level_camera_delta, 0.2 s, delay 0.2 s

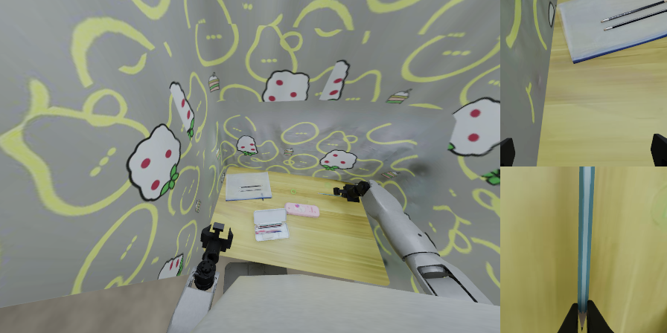R 612 839 367, 4 98 21, 12 -22 97, 6. L -135 717 146, 4 59 81, 98 15 -16, 89. Base. Camera 910, 1 82 58, 100 -1 0

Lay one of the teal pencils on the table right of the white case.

R508541505499500500495 L500500500500500500499
